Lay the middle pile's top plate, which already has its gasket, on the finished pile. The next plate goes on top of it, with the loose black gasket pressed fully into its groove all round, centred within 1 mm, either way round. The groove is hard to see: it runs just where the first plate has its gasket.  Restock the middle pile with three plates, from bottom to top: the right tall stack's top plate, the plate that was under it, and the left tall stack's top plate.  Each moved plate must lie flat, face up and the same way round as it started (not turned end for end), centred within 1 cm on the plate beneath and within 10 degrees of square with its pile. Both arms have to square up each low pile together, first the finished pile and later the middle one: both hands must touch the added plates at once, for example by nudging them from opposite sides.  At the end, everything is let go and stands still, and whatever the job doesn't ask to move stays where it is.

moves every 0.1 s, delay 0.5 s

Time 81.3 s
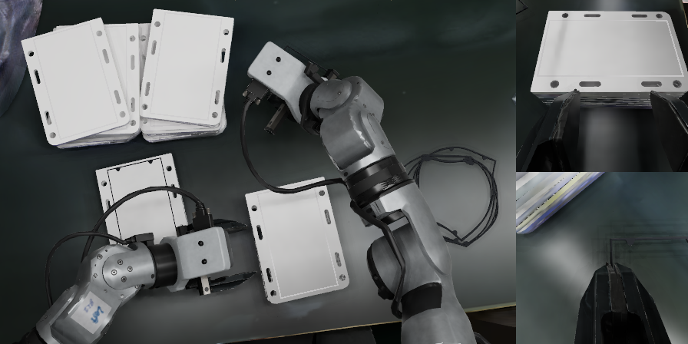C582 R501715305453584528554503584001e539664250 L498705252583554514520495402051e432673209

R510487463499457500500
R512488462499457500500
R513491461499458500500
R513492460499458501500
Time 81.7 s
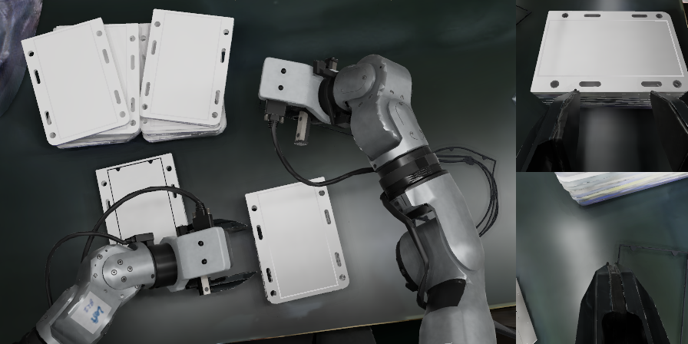C582 R503707296445583504511503599000e545660252 L498705252583554514520495402051e432673209

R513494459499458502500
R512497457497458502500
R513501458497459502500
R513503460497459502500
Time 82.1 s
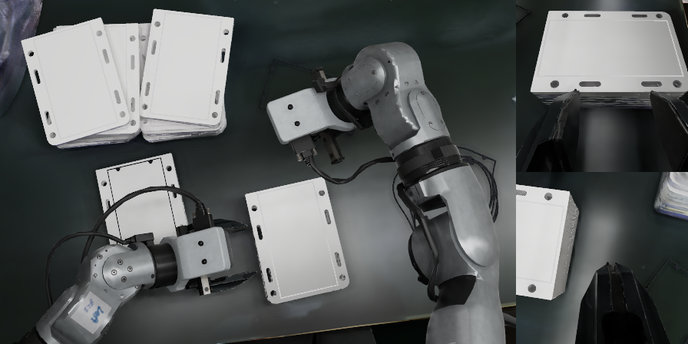C582 R508702283452584475458503591000e548656253 L498705252583554514520495402051e432673209

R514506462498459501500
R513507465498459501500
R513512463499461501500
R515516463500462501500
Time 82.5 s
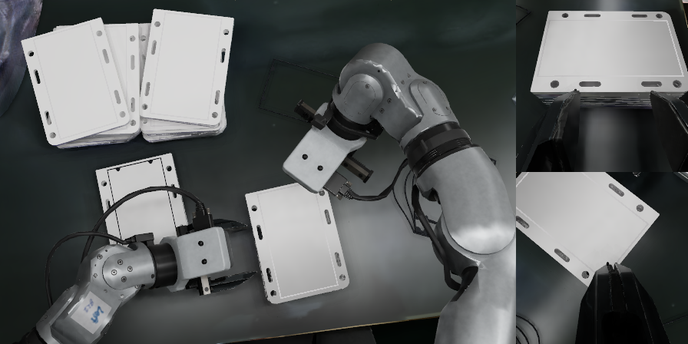C582 R515699269472584454417503556000e548649256 L498705253583554514520495402051e432673209

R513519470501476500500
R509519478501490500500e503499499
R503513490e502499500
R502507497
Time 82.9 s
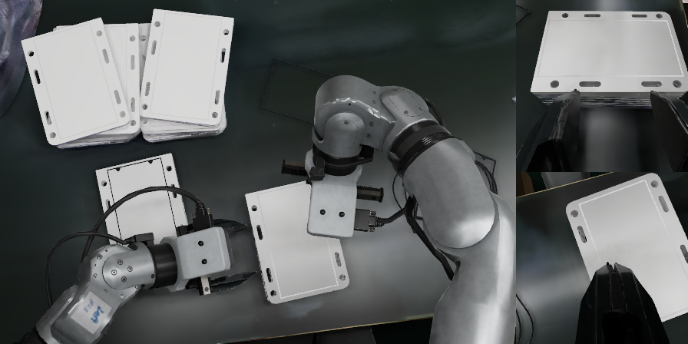C582 R520700257495582443401503514000e546645257 L498705253583554514520495402051e432673209

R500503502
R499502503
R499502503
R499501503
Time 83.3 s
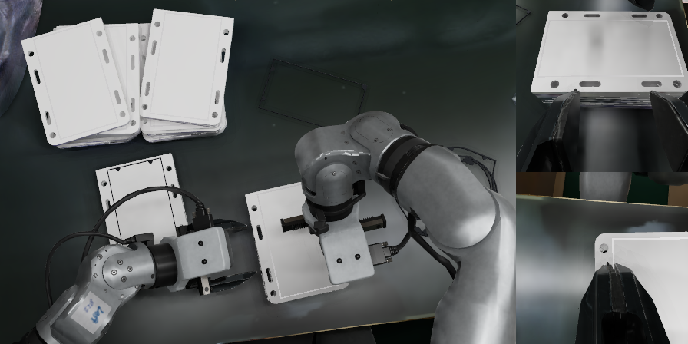C582 R526706247514582444402502479000e546644257 L498705253583554514520495402051e432673209

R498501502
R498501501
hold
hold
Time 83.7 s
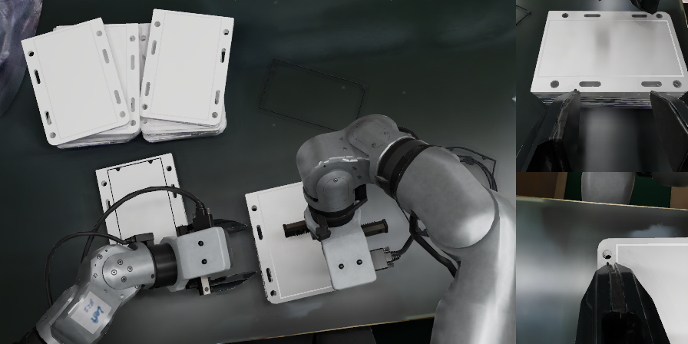C582 R527707245515582444402503479000e546644257 L498705253583554514520495402051e432673209

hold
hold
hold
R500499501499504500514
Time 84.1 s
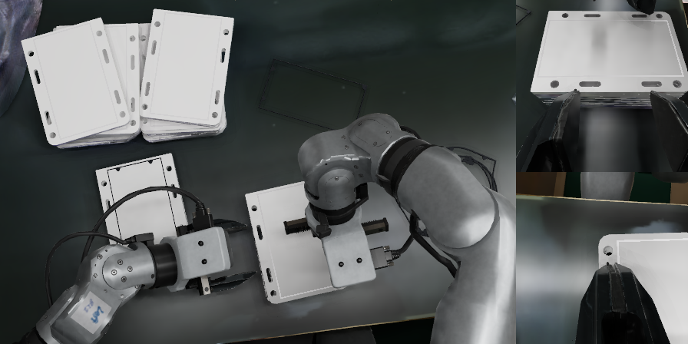C582 R527707246514582445402503480000e547644257 L498705253583554514520495402051e432673209

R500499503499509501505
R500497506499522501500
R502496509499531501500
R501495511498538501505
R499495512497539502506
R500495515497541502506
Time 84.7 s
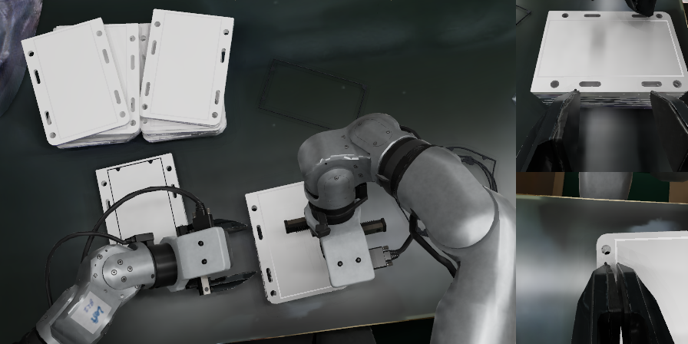C582 R527707246513582444402503481003e546644257 L498705253583554514520495402051e432673209

R500496516497541503505
R501496518497541502505
R501497520497541502505
R502498522498541502505e522499482
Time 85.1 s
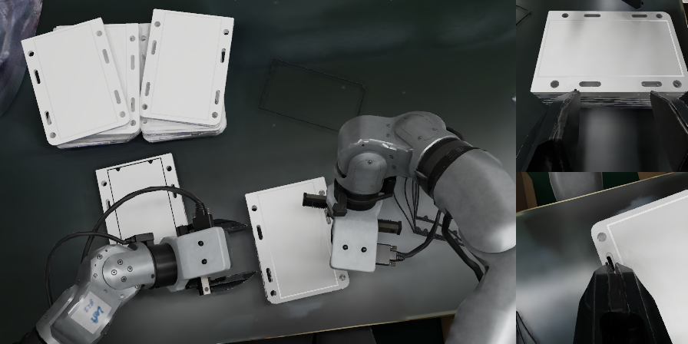C582 R527706249490582443402502520002e555642255 L498705253583554514520495402051e432673209

R503499523498541502500e521500481
R502497526498541503500
R500495529499541503500
R502498528498542503500
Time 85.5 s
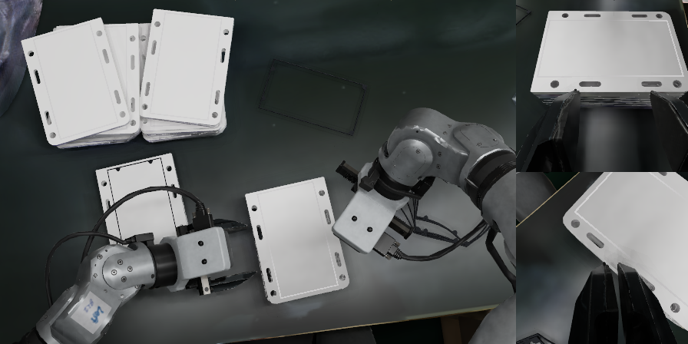C582 R526705255463581454424501565006e563640251 L498705253583554514520495402051e432673209

R504499527498541502500
R505501527499541503505
R506501527500542502505
R506502527501542502505
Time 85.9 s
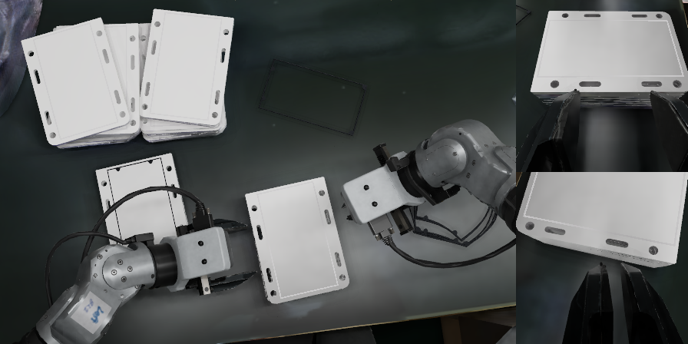C582 R526705264444579476464503593009e570639245 L498705253583554514520495402051e432673209

R506502526502542502500e506507491
R507504525502541502500e505511493
R507502527502541502500
R505499529503541502500
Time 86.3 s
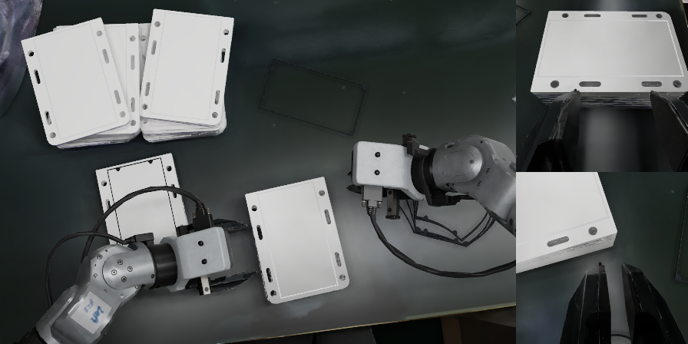C582 R526706275439579507514503599012e573637242 L498705253583554514520495402051e432673209

R505503524502541503500
R507505521502541502505
R507505522503542502505
R508505522504542502500e486533505
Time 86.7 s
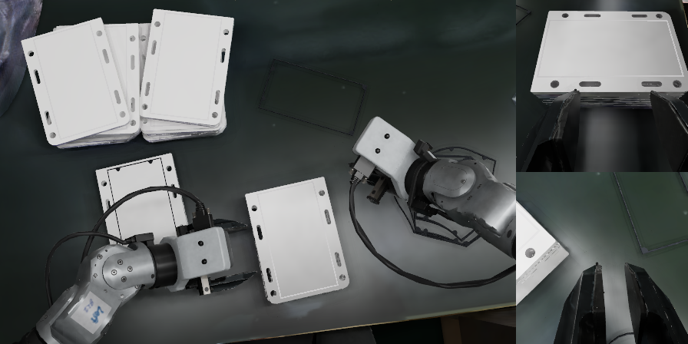C582 R529709285450578538561501579016e575640240 L498705253583554514520495402051e432673209

R510505521504543502500e482538503
R511504519504542501500
R511500520505541501500
R511500515504531501500
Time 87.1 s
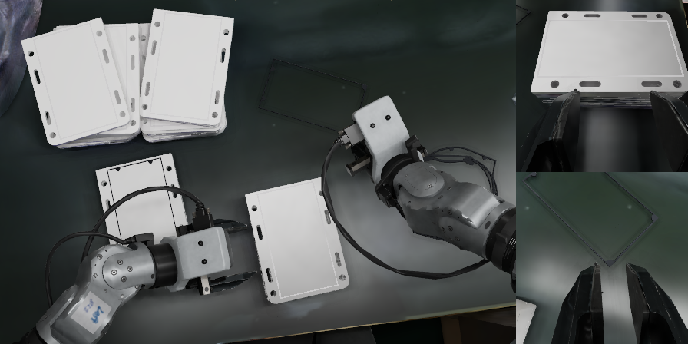C582 R530711294474577559591499541018e572646242 L498705253583554514520495402051e432673209

R511501510503523500500e483520498
R508499506502512500500e492514496
R504496505503505499500
R504491507504501499500
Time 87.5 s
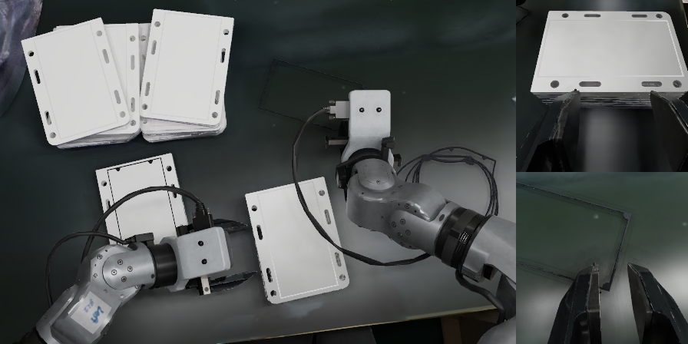C582 R531715301505575566600499494020e565658243 L498705253583554514520495402051e432673209

R501494504
R499495503
R499496503
R499496502
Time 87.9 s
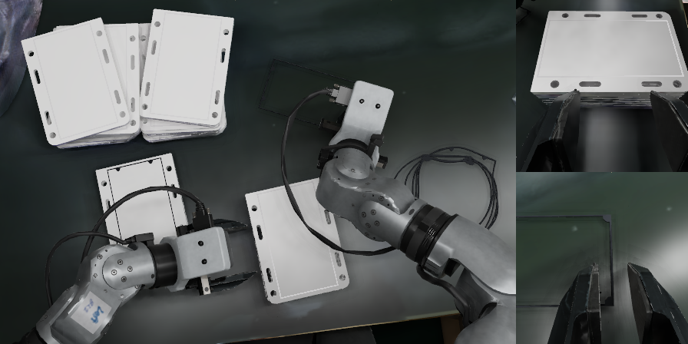C582 R534718303521575563595500469020e559665243 L498705253583554514520495402051e432673209

R499497501
hold
hold
hold
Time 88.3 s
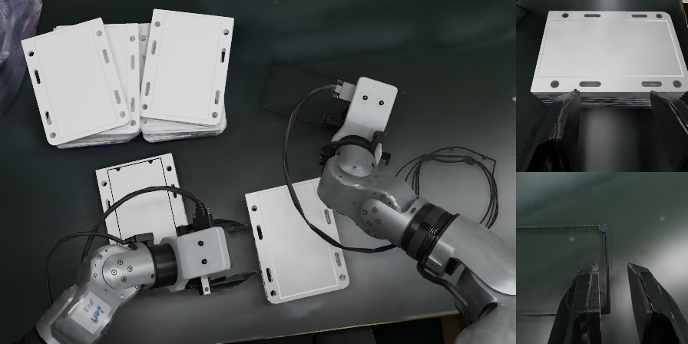C582 R535717304522574564595500468020e559665243 L498705253583554514520495402051e432673209

hold
R500503502
R500506504500502500500
R501510504500502500492
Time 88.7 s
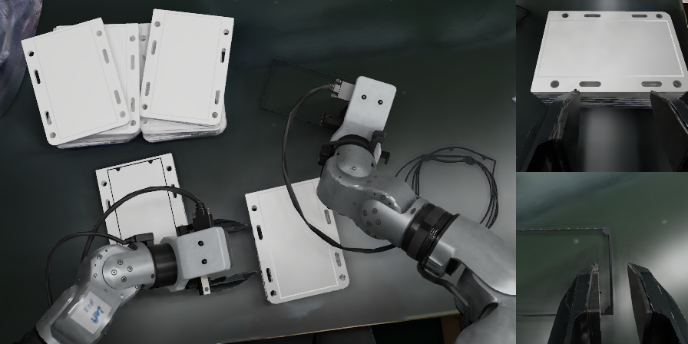C582 R534716304521573565595501468020e559665243 L498705253583554514520495402051e432673209

R499510502500501500492
R500509501500500499495
R499509500e494510495
R500508499e495510494
R500506500
R500505499
R499505498
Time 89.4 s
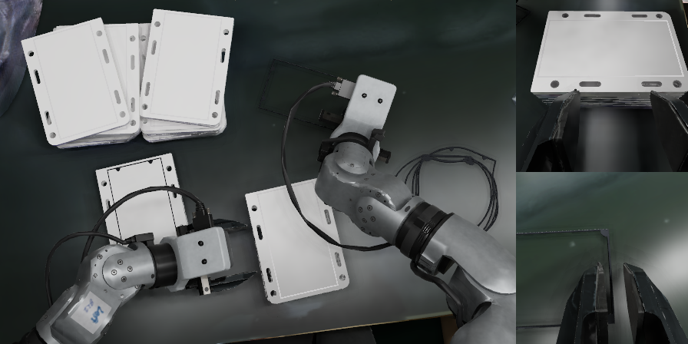C582 R535718305523573565594501466013e557666243 L498705253583554514520495402051e432673209

R498505497
R498505497
R498505497
R498504497
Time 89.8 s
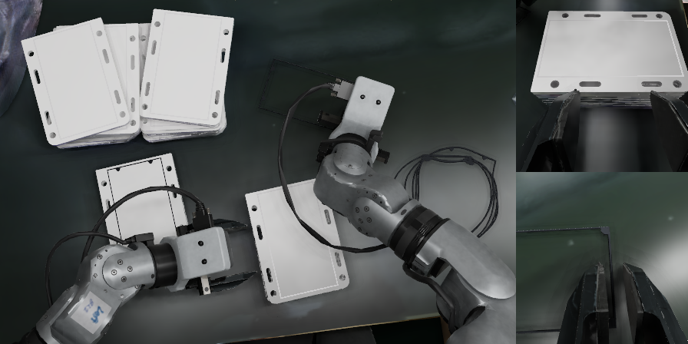C582 R535720306523572565594500466013e556669242 L498705253583554514520495402051e432673209

R498504497
R499504496
R499504497
R498504497498499500488
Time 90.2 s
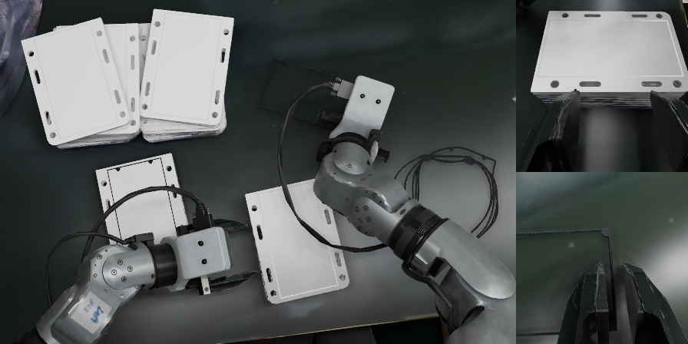C582 R535720306524572566594501466013e555669242 L498705253583554514520495402051e432673209

R499503497499499500488
R500503497
R501503497
R501503497
R501503497
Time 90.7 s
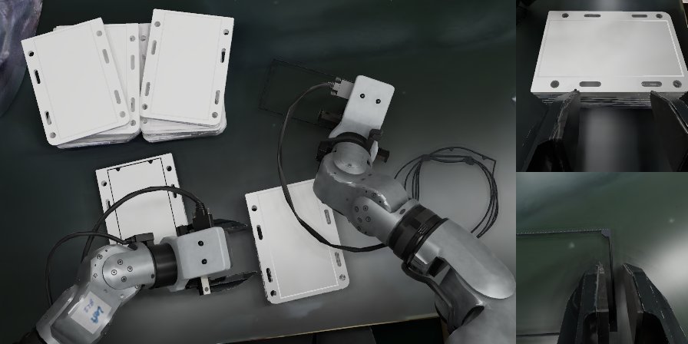C582 R534720306523572566594501466009e555669242 L498705253583554514520495402051e432673209

R501501497
R502498497
R501494497
R501490498
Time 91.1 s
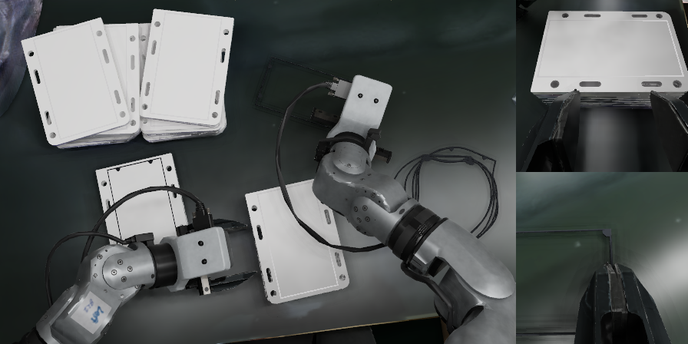C582 R534720306522572566594502467001e555669242 L498705253583554514520495402051e432673209

R500487500
R500485503
R499487504
R499490505
R499491506502501502500e499502499
R500491506502501502500
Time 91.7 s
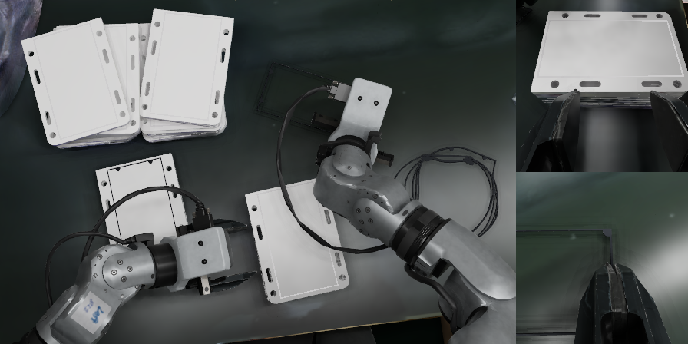C582 R534719304523573564595499468001e556668242 L498705253583554514520495402051e432673209

R500492506503501501500
R501492507504501500500
R500493505503501500500
R499496503
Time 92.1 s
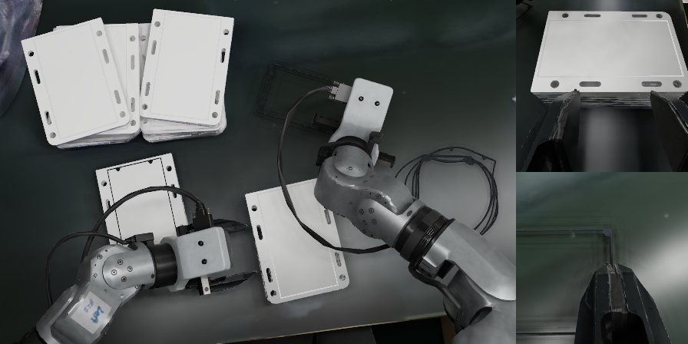C582 R534718304522574563595499468001e557668242 L498705253583554514520495402051e432673209

R499497502
R499498501
hold
hold
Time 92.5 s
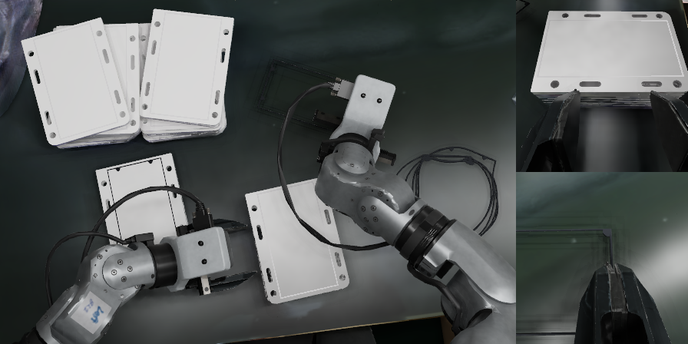C582 R534717305523574564594500467001e557668241 L498705253583554514520495402051e432673209

hold
hold
R499496499500495500500
R497491498500490500500
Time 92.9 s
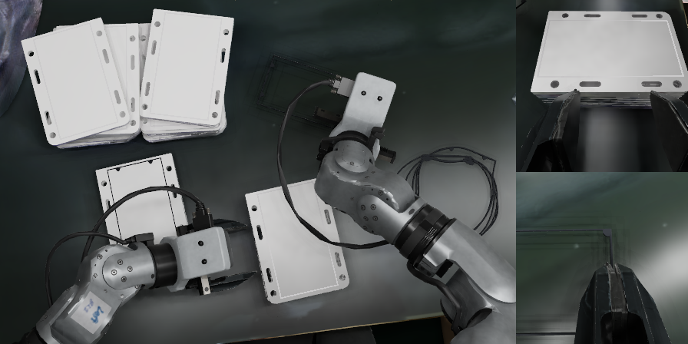C582 R534716305522573565594500467001e557668241 L498705253583554514520495402051e432673209

R492481494500477501500
R488475490498468501500
R482473484498460501500
R474475481497457502500e525475490
R473477479497456502500e520477490
R475478479498456501500
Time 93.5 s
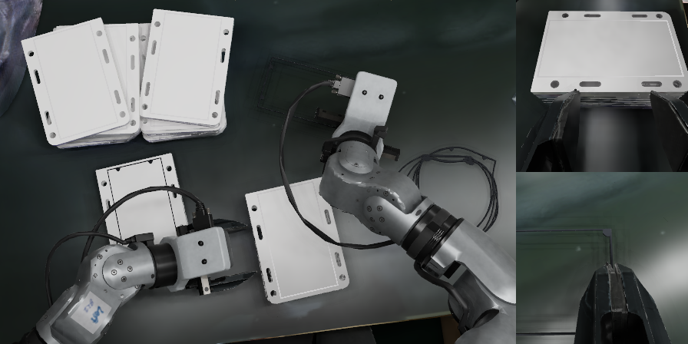C582 R534714305520572566596499471001e559667241 L498705253583554514520495402051e432673209

R479481480499457500500
R478484479499458500500
R479492477499458500500
R481497476499458499500
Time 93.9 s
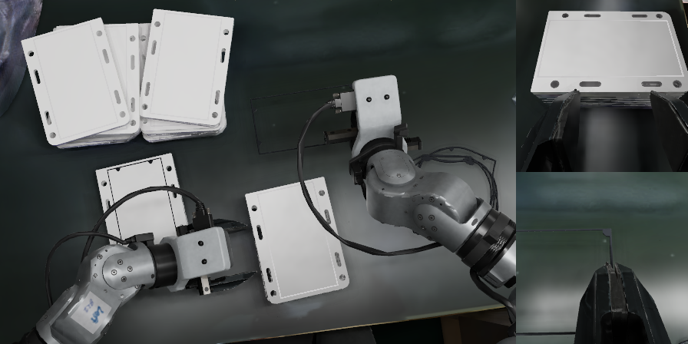C582 R528703300486573567598501520001e571656239 L498705253583554514520495402051e432673209

R482500478500458499500
R485502480500459499500
R486508481500459499500
R486512481500459499500e485515514
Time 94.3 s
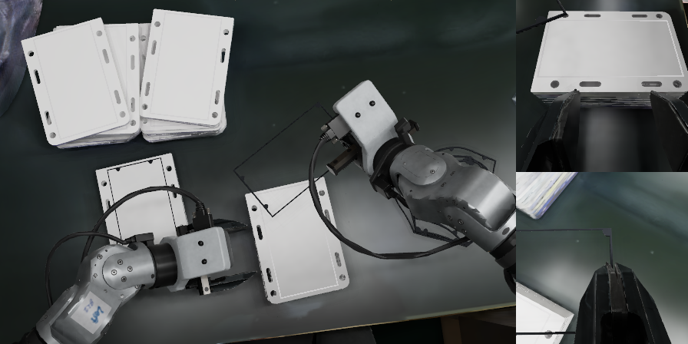C582 R519696292452573550574503567001e575649238 L498705253583554514520495402051e432673209

R487521481500462499500e481522514
R488528481500465499500
R493528488501479499500
R498528491501491498500
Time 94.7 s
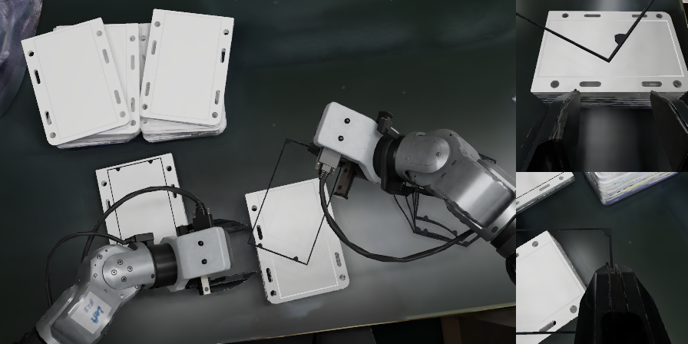C582 R512695282433572518530504595001e573647240 L498705253583554514520495402051e432673209

R501516496
R501507499
R501502501
hold
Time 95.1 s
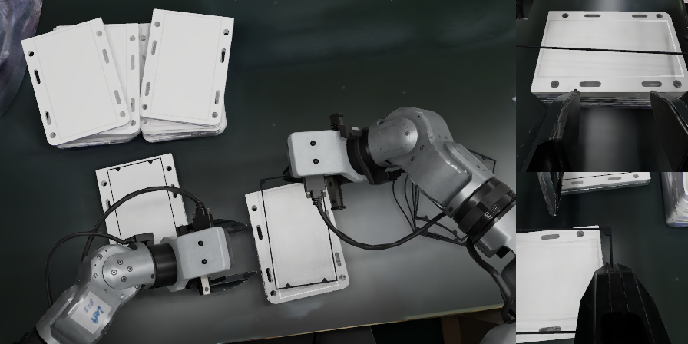C582 R506701274431571488487504599001e567653245 L498705253583554514520495402051e432673209

hold
hold
hold
hold
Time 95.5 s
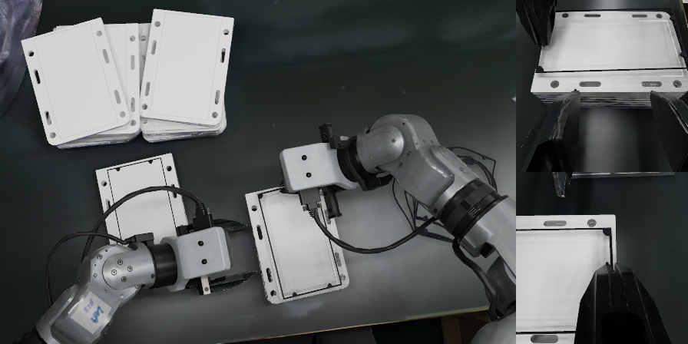C582 R505707271434573482478503597001e564657245 L498705253583554514520495402051e432673209

hold
hold
R500500499499501502500
R499501499500501504500
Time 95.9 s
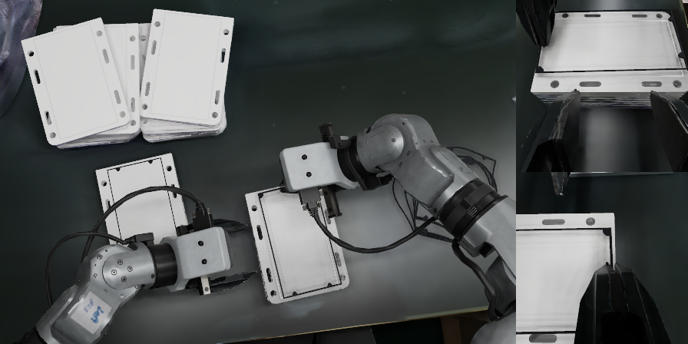C582 R505708271434573483478503598001e564657245 L498705253583554514520495402051e432673209

R499501500501501505500
R498500501501501505500
R498500501501501503500
R498500501
hold
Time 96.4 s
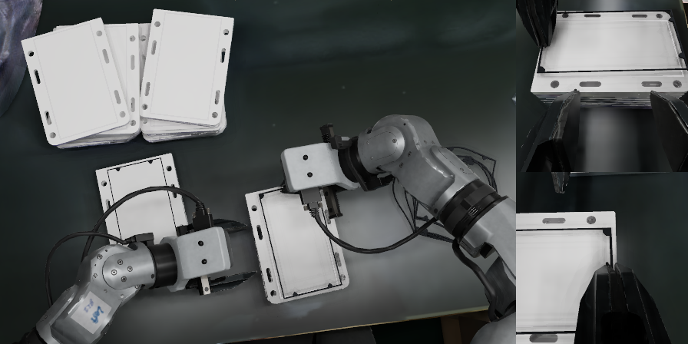C582 R505708271433572482479504598001e564657245 L498705253583554514520495402051e432673209

hold
hold
hold
hold
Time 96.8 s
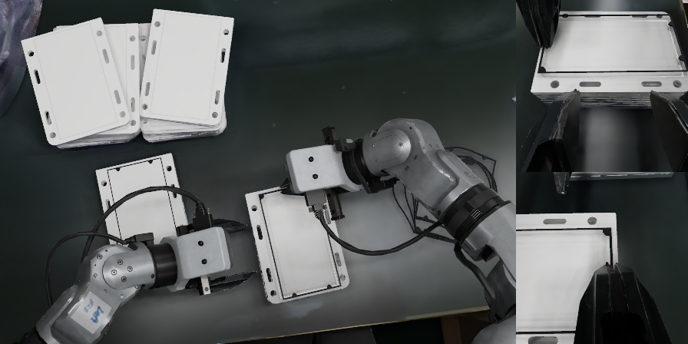C582 R505708270430569483479502598001e565658244 L498705253583554514520495402051e432673209

hold
hold
R500502499
R500503499
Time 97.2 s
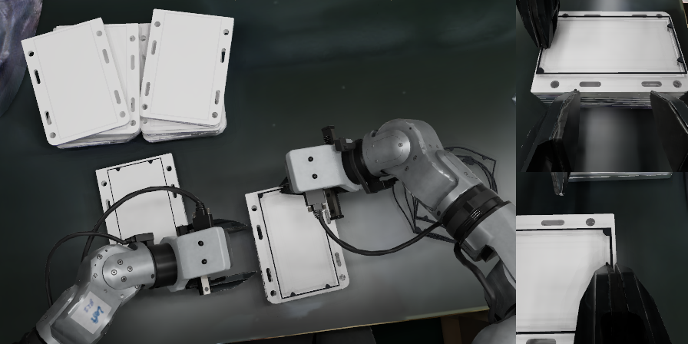C582 R505708271429569484480502598001e564658244 L498705253583554514520495402051e432673209

R500503499
R500503499
R500503499500500499514
R500503499500500500509
R500503498499500499505
R501503497
R501503497
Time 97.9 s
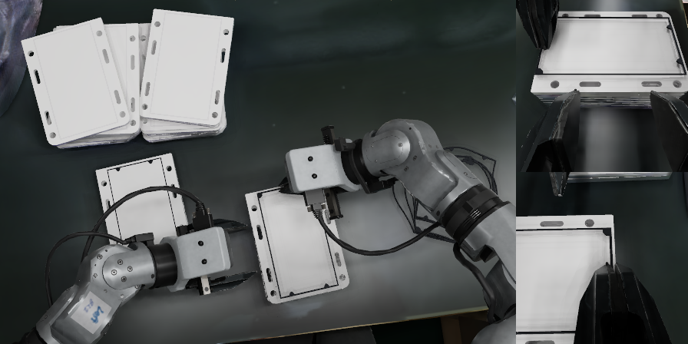C582 R505708271429568484480502598001e564658244 L498705253583554514520495402051e432673209

R501502497
R501502497
R501503497
R501503497
